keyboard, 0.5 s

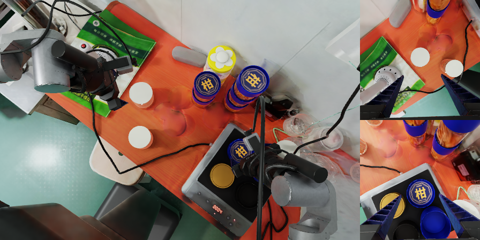R 229 763 30, -22 89 40, 88 0 48, 103. L -196 688 236, 32 94 12, 35 0 -94, 103. Camera 885, 0 98 18, 100 0 0

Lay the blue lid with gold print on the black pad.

R> r16
